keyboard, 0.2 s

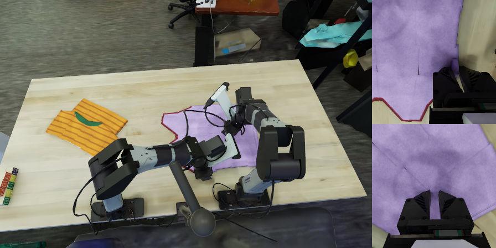R 185 837 429, -17 96 20, 63 -5 78, 16. L 72 833 238, 24 97 3, 20 -2 -98, 11. Camera 851, -1 87 48, 100 1 0

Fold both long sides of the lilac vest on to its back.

R> x1 L> x11
